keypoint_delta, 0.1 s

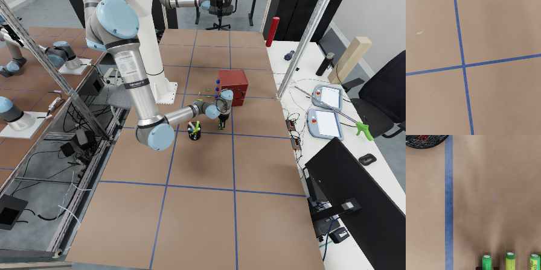R 134 989 769, -1 100 0, 8 0 100, 17. L 167 720 1872, 13 99 2, -23 4 -97, 88. Camera 1009, 0 82 58, 100 0 0

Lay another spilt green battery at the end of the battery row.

R499487502500500492501500507
